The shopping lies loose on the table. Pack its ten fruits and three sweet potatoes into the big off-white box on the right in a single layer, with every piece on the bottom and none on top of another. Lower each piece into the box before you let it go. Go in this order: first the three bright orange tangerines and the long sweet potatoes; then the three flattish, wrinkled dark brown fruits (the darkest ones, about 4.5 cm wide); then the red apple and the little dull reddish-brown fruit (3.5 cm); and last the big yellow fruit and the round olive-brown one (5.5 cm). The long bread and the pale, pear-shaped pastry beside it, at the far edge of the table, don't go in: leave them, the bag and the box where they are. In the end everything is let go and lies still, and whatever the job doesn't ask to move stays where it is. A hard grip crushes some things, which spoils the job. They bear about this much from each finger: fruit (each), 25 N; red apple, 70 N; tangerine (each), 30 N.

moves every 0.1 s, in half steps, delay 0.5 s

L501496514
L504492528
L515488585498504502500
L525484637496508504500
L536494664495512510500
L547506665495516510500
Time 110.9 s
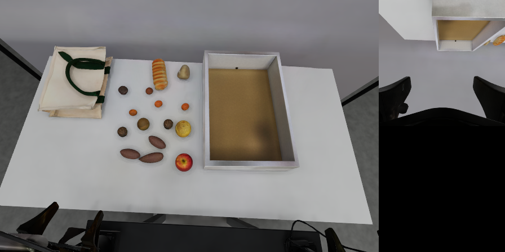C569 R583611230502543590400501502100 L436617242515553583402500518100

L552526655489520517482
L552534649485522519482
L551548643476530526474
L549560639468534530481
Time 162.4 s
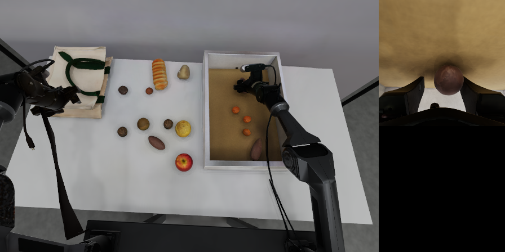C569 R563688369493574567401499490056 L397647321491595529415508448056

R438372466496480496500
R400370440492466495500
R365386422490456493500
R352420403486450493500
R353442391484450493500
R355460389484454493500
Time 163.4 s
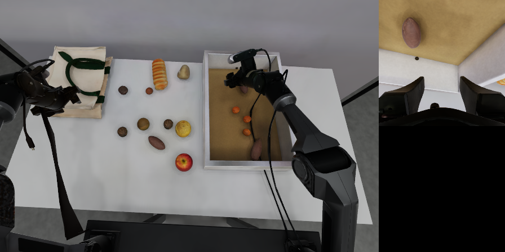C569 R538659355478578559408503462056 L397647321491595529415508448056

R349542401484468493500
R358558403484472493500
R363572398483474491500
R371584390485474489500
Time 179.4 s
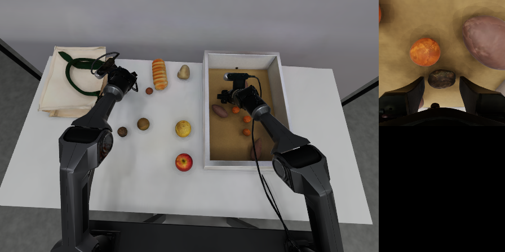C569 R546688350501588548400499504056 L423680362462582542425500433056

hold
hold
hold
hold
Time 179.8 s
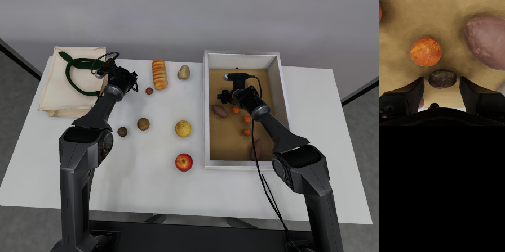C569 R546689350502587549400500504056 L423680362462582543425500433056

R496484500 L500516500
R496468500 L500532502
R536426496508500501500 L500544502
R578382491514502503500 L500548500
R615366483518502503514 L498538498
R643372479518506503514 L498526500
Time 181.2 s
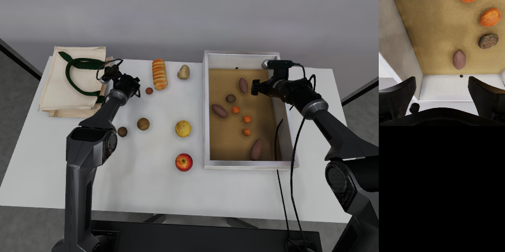C569 R578658344504585553400500506084 L423690362462582543425500434056

R500484496 L496498498500500500487
R500484498
R500484498 L498500496
R500486498 L498500496
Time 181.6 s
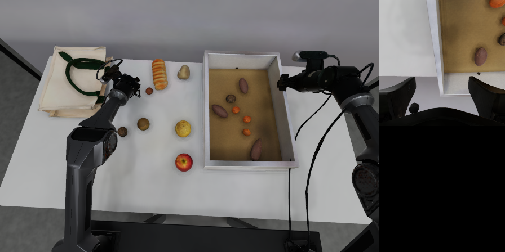C569 R592650340504589546400501507084 L423690362462582543425500434044

R500486498 L498500498498500500507
R502490500
R504494500 L498498498
R504498500
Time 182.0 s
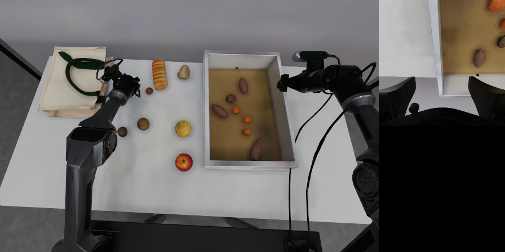C569 R591650340503589546400500506084 L423690362462582543425500434035

hold
hold
hold
L502482500
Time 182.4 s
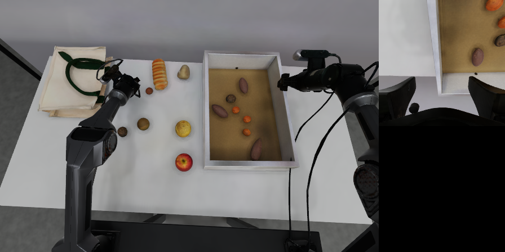C569 R591648340502589546400500506084 L423690362462582543425500434035

L506466500
L561442482502504498500
L616424467502510498500
L659426450502516498500
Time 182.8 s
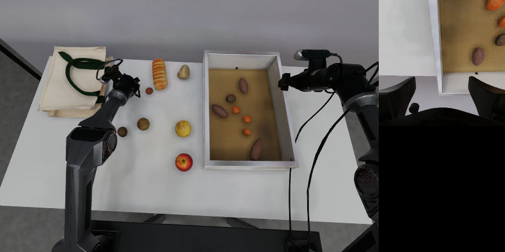C569 R591648340502589546400500506084 L423690362462582543425500434035

L677434443504520498500
L670442431502524498500
L656446426502524498500
L647444421500530498500
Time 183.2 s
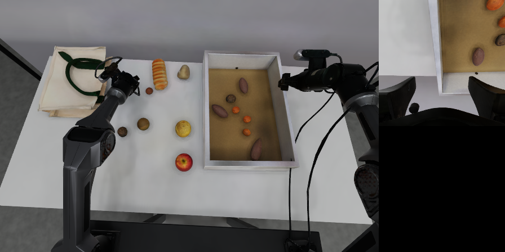C569 R591648340502589546400500506084 L428682360463582543424500435035

L645442419500534498500
L647440417498542498500
L651440416496550496500
L655446416494556498500
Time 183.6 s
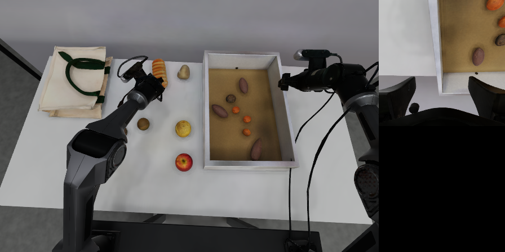C569 R591648340502589546400500506084 L458672350471583548416502446035

L657452418494560498500
L661468418492560499500
L667478419492560499500
L669494421492556501500
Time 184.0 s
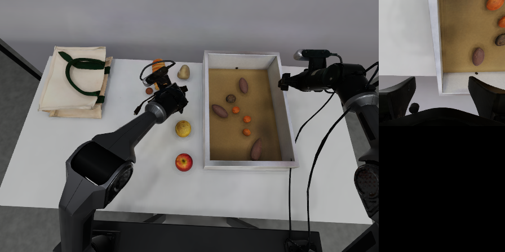C569 R591648340502589546400500506084 L482661337484584552406503465035

L667516417490552503500
L657552410486546507500
L648574404482544507500
L628606408483538509500
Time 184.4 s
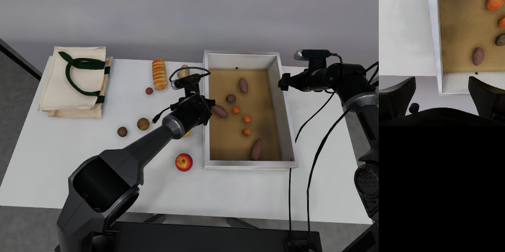C569 R591648340502589546400500506084 L508655324502586551400504498035

L611630411483534511500
L572636433485522511500
L539634455489514511500
L515594479492506506500
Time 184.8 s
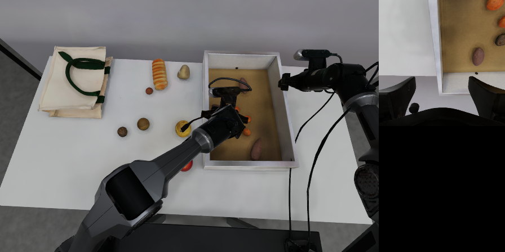C569 R591648340502589546400500506084 L534659311514589543403504525035

L508556494
L510526497
L512512501
L512508501502500496519
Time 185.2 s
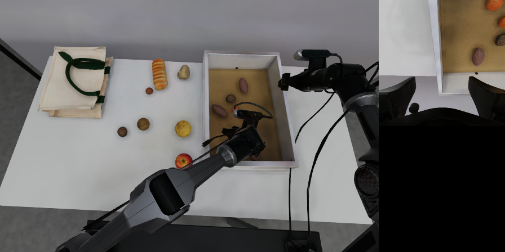C569 R591648340502589546400500506084 L548680299514594532408501539035

L508508499502500498519
L508508499502500498510
L508508499
L508508499
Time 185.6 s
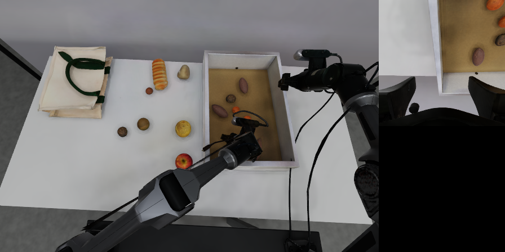C569 R591648340502589546400500506084 L547687298513595530408500540035

L506508500
L506504500
L504500500
hold
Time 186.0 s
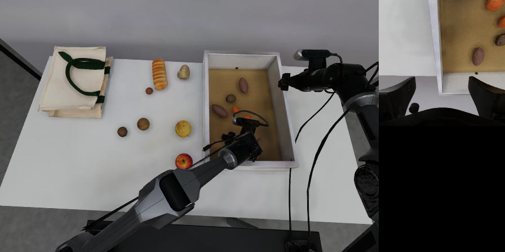C569 R591648340502589546400500506084 L548688298513594530408500540053

hold
hold
hold
L502486500
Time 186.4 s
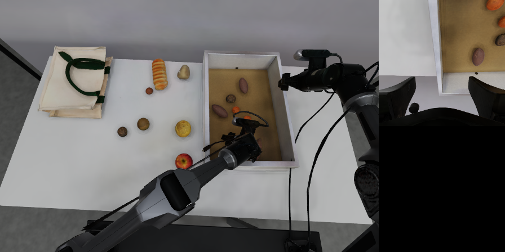C569 R591648340502589546400500506084 L548689298514594531408500540053

L504472498
L482420507500504500500
L457372513500508502500
L421350523498514504500
L392354531494518506500
L359388527491522511508
L341416518489524515508
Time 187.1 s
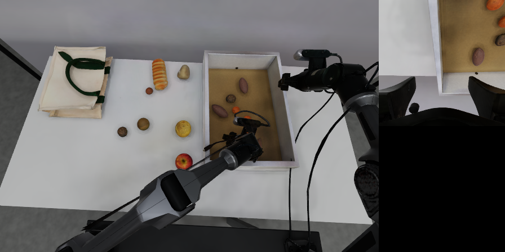C569 R591648340502589546400500506084 L549686299514594531408500540053

L328460509485528517500
L324492505481528519500
L330530511479528519500
L337552518481524517500
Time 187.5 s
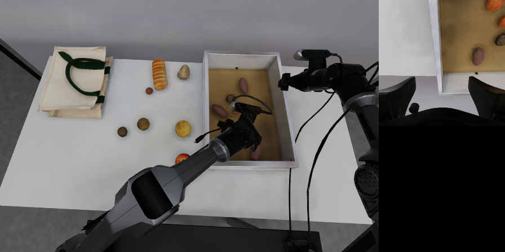C569 R591648340502589546400500506084 L536660304516594530413499549057

L341560524483520513500
L345558528485518509500
L345550528488516505500
L343544526490514503500
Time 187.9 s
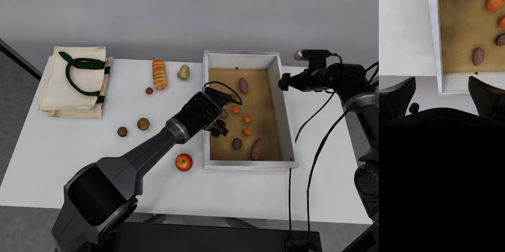C569 R591648340502589546400500506084 L507656307510597520421496561060

L341542516492514501500
L340540510494514498500
L338542498496512498500
L337542490496512498500
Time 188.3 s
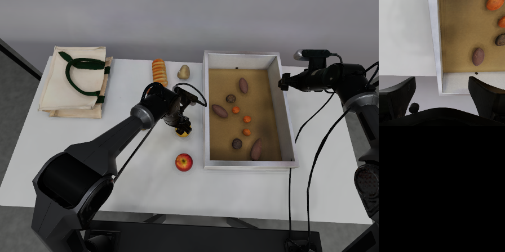C569 R591648340502589546400500506084 L480666312504599510427496568060

L357540483498510498500
L376538480498508498500
L425534481498506498500
L463530484
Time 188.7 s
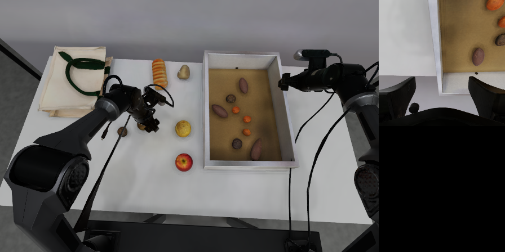C569 R591648340502589546400500506084 L453673314504600506432499573060

L491524485
L501518484
L503512484
L501510486
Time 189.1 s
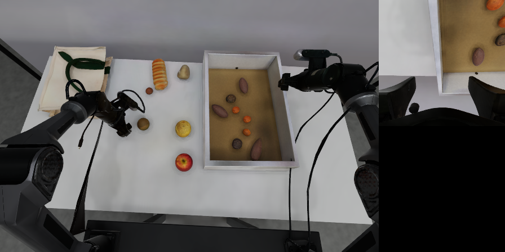C569 R591648340502589546400500506084 L431679313505600506435499576060

L501510486
L501508488
L499506490
L500502494
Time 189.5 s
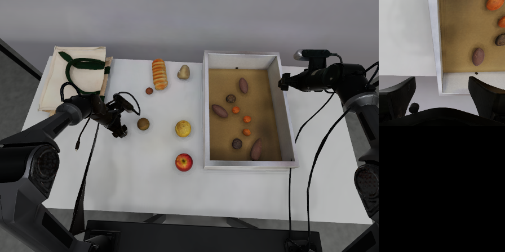C569 R591648340502589546400500506084 L430680313505600506436498577060

hold
hold
hold
L500514500
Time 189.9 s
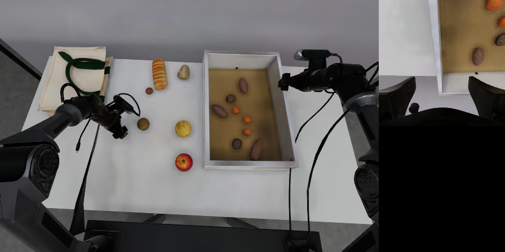C569 R591648340502589546400500506084 L430682311506600505436500577060

L500530500
L500540500
L500542502
L498532504
L498522506
L498514506
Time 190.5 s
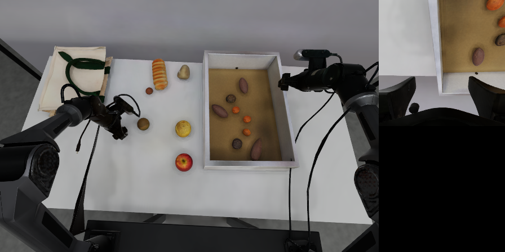C569 R591648340502589546400500506084 L430683311506600503436501577060

L500508506
L500504506
L500500504
L500498504
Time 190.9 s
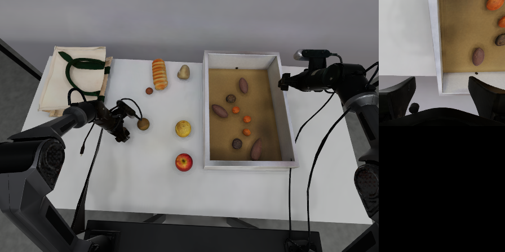C569 R591648340502589546400500506084 L430690310506600503436502577060

L500498504
L500498504504500500475
L500496504504500500475
L500496504502500500488
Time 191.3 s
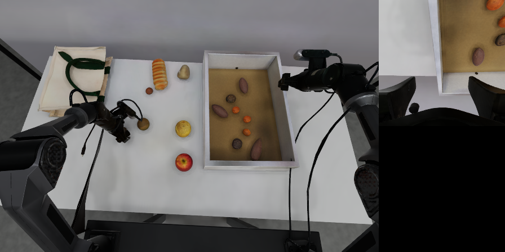C569 R591648340502589546400500506084 L430691310506600503436502577060

L498496504
L498496504
L498496504
L498496504
L498496504
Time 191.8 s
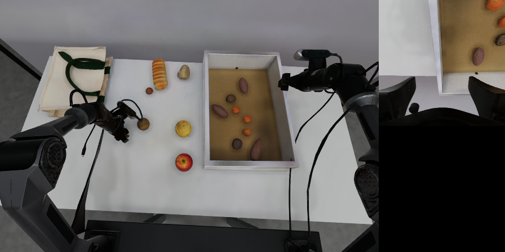C569 R591648340502589546400500506084 L430691310506600504436501576039

L498498504
L498498504
hold
L500498502
L500498502
hold
L502480500500500500495
L502460500500500500507
L554424501502510498500
L606398499504520496500
L652398496506528494500
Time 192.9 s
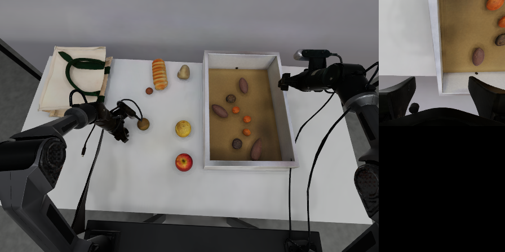C569 R591648340502589546400500506084 L430691311506600504436501576039

L672410493506530494500
L676424487503526492500
L673432483501524492500
L675436479501520492500
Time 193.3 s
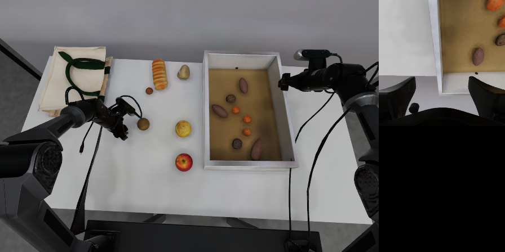C569 R591648340502589546400500506084 L436681313507599507439498580038

L675438477501518492500
L677446471501518492500
L676458467499516492500
L676476463498516494500
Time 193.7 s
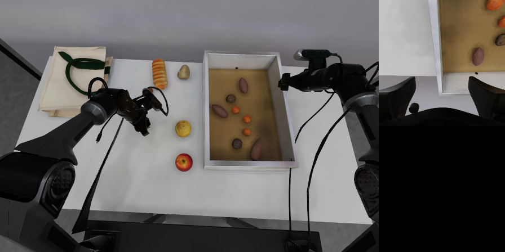C569 R591648340502589546400500506084 L464667313512599511455495589038

L678486461496516494500
L676516459496516496500
L674546455494516498500
L633610455490512505500
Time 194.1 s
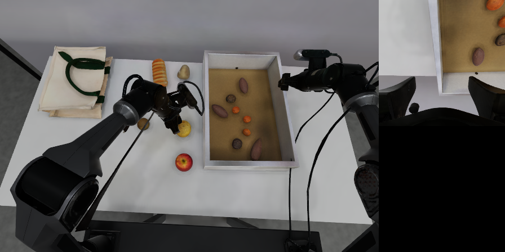C569 R591648340502589546400500506084 L494655311519597514466493594038

L592662458487510511500
L538672466485504515500
L504658476487500515500
L495602486493498508500
